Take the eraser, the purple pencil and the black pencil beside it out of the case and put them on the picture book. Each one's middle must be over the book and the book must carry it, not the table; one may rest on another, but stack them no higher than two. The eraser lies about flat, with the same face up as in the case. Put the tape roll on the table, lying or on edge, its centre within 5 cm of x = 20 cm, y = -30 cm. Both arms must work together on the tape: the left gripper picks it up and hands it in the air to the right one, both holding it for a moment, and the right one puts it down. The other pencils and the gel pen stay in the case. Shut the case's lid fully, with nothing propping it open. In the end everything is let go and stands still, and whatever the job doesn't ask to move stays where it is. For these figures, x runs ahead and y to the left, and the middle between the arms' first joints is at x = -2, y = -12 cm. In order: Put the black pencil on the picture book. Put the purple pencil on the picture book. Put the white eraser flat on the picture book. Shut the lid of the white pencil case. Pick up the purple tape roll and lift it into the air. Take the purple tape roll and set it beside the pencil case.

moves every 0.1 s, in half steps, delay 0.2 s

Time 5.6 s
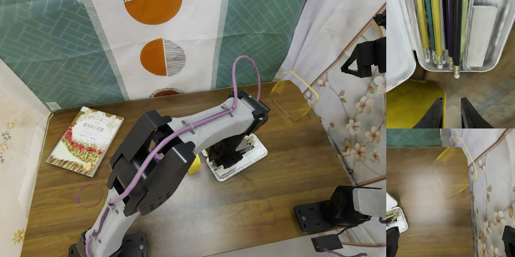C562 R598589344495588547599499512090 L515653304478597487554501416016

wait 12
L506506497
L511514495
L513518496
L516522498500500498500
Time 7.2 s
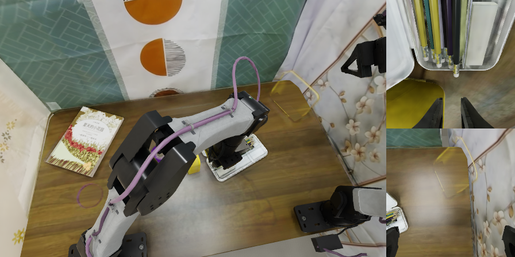C562 R598589344495588547599499512090 L515654303477596487553501415016

L514522502
L508526503
L504532503
L502536500
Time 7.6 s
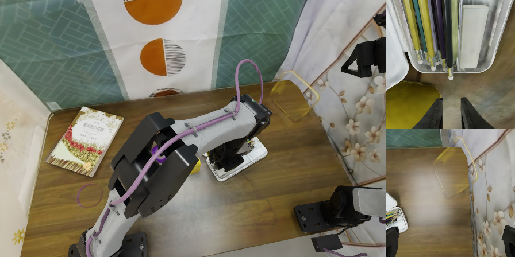C562 R598589344495588547599499512090 L517654302477597488552501415016

L502534500
L506528503
L506522503
L506520503
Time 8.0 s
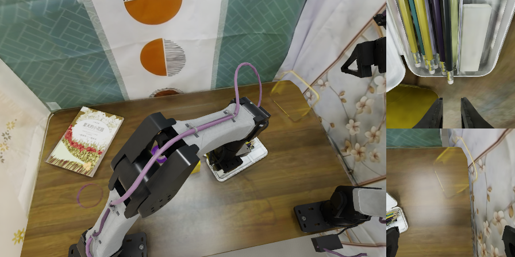C562 R598589344495588547599499512090 L516656302477597488552501415016

L504520503
L504520503
L504518503
L502512500
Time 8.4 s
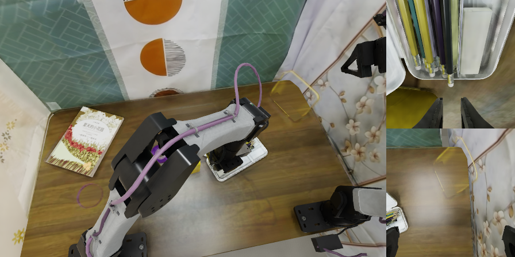C562 R598589344495588547599499512090 L516657302477597488552501415016

L502504500
hold
hold
hold
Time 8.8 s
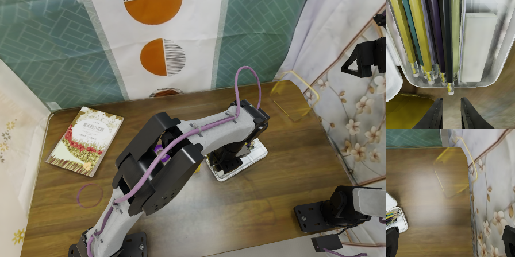C562 R598589344495588547599499512090 L517659302477596487553501415016

L496506501
L492512501
L490514501
L492514499
L496514501
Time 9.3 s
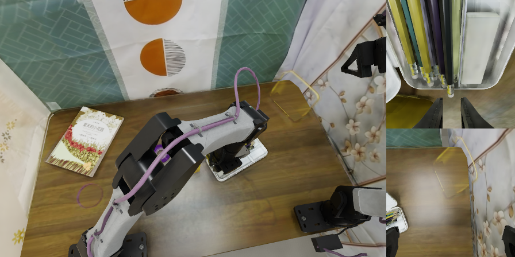C562 R598589344495588547599499512090 L516661302476596487553501415016

L497510504
L497510504
L499510504
L496508501
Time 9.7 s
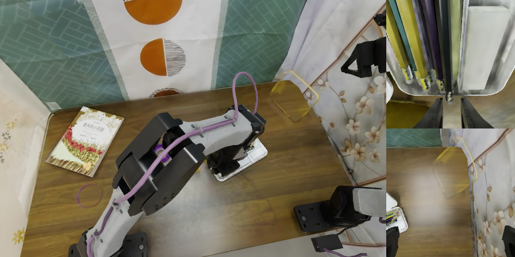C562 R598589344495588547599499512090 L515663301477596487553501415016

L496504501
L496504501
L496504501
L496504501500500500484
L496504501500500500484
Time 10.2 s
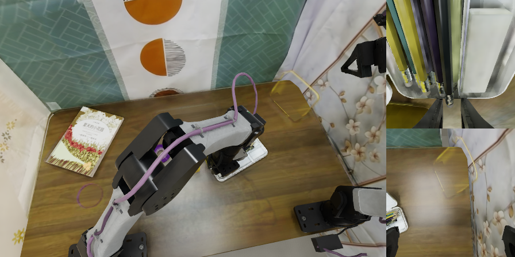C562 R598589344495588547599499512090 L515664301477596487553501415016

L496504501
L496504501
L496504501
L495504503
L495504503
L495504503
L496504501
L496504501
L495504503
L495504503
L496504501
L500494502
L504486501
L508472503
L509456505
L513422510505502497496
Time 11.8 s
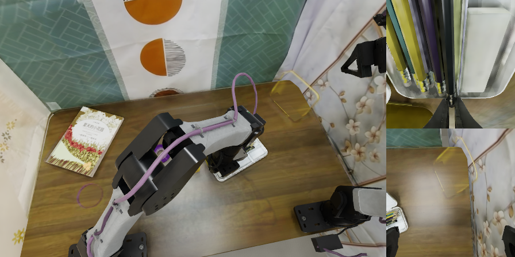C562 R598589344495588547599499512090 L515663301477596487553501415005

L511394512
L503362505509500491496
L500332502514500486496
L469328502517494482496
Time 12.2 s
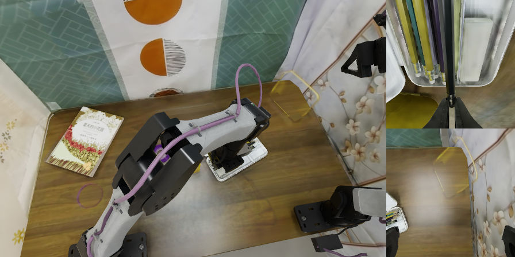C562 R598589344495588547599499512090 L519654304479597489553501415005

L448332513517486482496
L423382520512476489496
L409426528507470495496
L407462528504470499496
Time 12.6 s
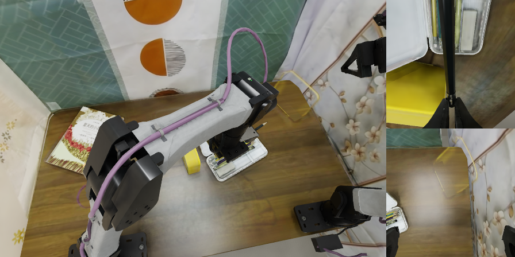C562 R598589344495588547599499512090 L514631306489599496558503418005

L431478515502480502496
L435476515504480501496
L431472519504478499496
L416470521504472499496
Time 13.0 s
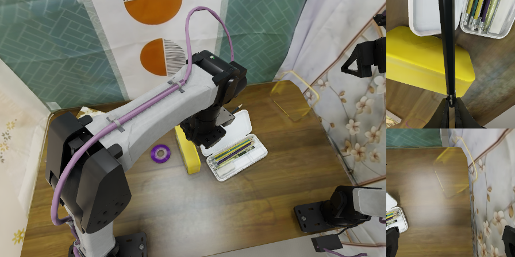C562 R598589344495588547599499512090 L502630311489599494569503428005

L432470521506478497496
L433472515506478499496
L430476512504478501496
L417476513502474502496
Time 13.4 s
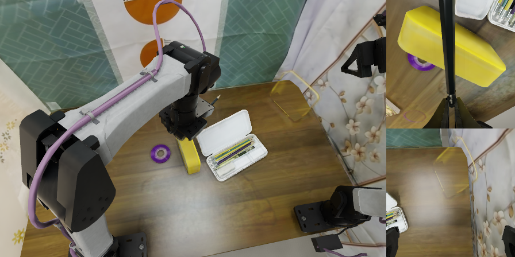C562 R598589344495588547599499512090 L490628314490599492579503438005

L434476511502480500496
L432476507502480502496
L427478500499480504496
L415478500499476504496
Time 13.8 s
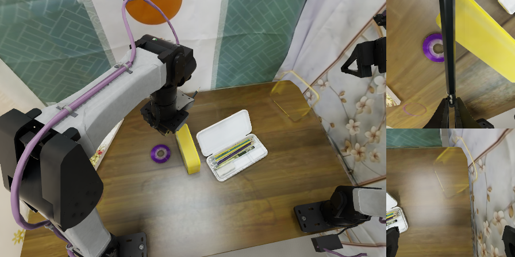C562 R598589344495588547599499512090 L479628318490599489586503449005

L403478501499472504496
L401476498501472504496
L410476494503476505496
L410478492503476505496
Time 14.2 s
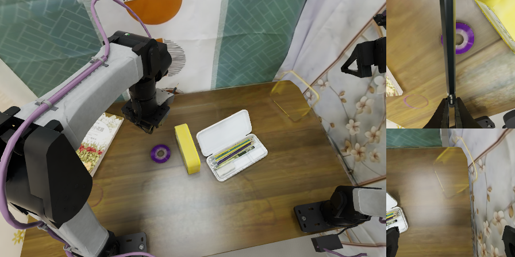C562 R598589344495588547599499512090 L466628319491599485593503464005

L411482490504476503496
L415484490506478503496
L417496490506480503496
L420508493506480503496
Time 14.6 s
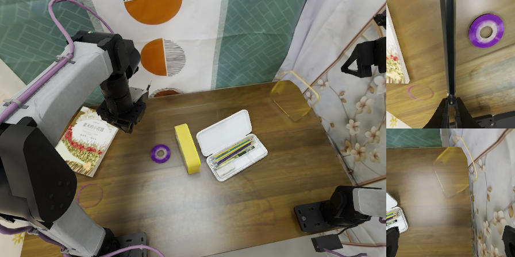C562 R598589344495588547599499512090 L451629319493598483598504480005

L420516495506480503496
L424526497506480503496
L428534498505482505496
L430542498505482505496
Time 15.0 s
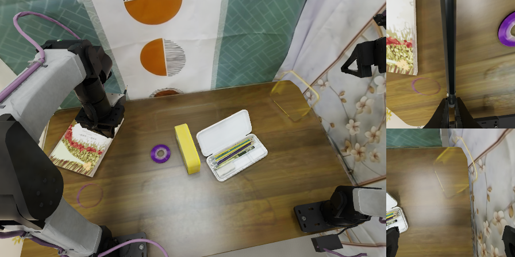C562 R598589344495588547599499512090 L439633317495598480600503494005

L447532503505488505496
L449540505504490503496
L447550505502490502496
L440564498498486502496
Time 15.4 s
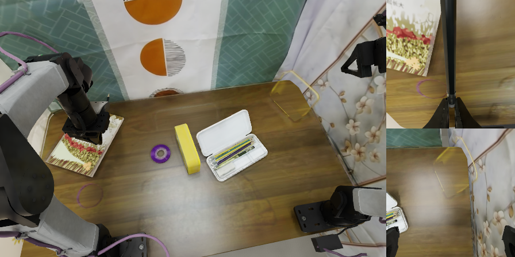C562 R598589344495588547599499512090 L430639315497598480600504505005

L450550499498488502496
L457548502499492504496
L463546503501494504496
L464550497501494504496
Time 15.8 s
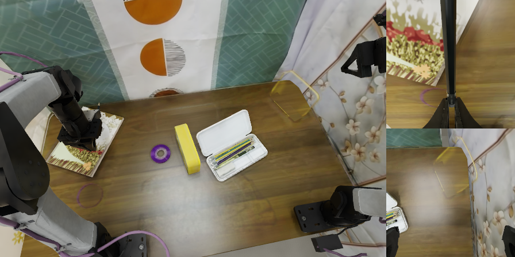C562 R598589344495588547599499512090 L422649314500597477599504515005

L466546497500494502496
L474538500
L483530504
L490526501
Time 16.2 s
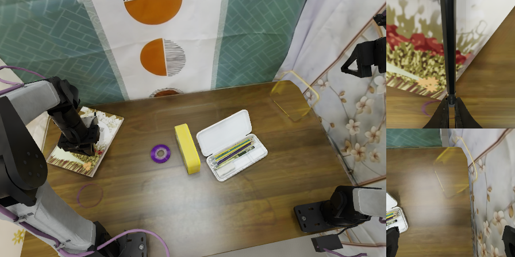C562 R598589344495588547599499512090 L418656313501597476598504519005

L492520499
L490518501
L490516499
L490518499
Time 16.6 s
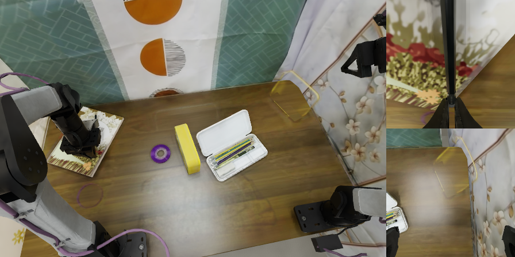C562 R598589344495588547599499512090 L418660312501597476598504519005

L492518497
L492512499
L492506499
L492500501
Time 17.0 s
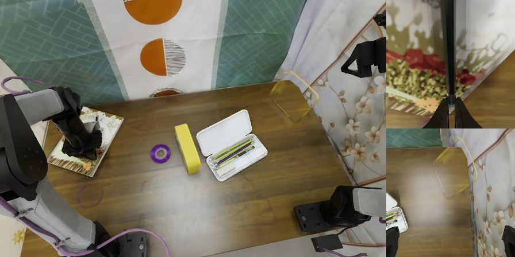C562 R598589344495588547599499512090 L418663312501597477598504519005

L492500499
L492500499
L492500497
L494500497
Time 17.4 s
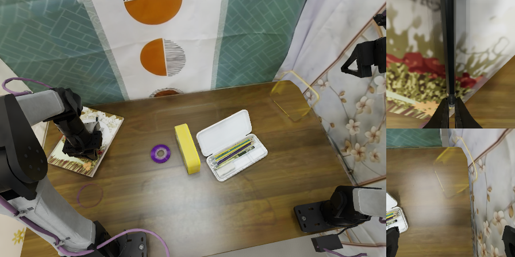C562 R598589344495588547599499512090 L418663312500597477598504519005

L496500499
hold
hold
hold
